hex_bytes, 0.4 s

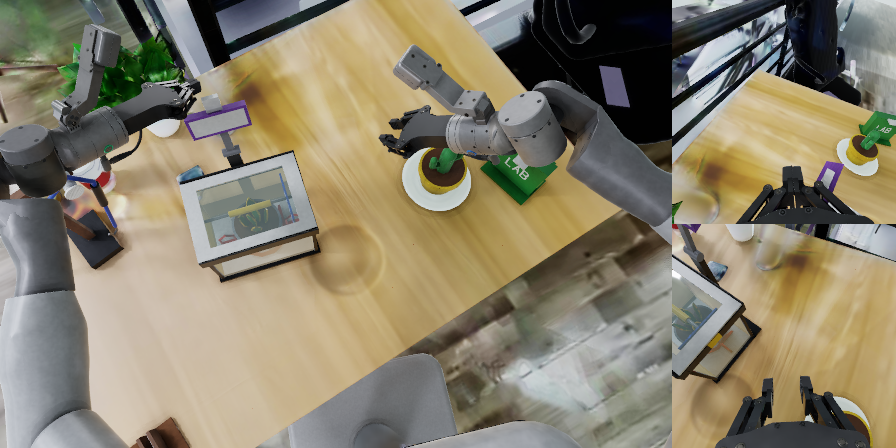R 90 716 394, -59 71 38, 54 0 84, 26. L -218 659 443, 65 34 68, 76 -27 -59, 0. Camera 1025, 0 95 31, 100 0 0

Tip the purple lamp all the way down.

800800800800800800A427C47FB875800800800FFF
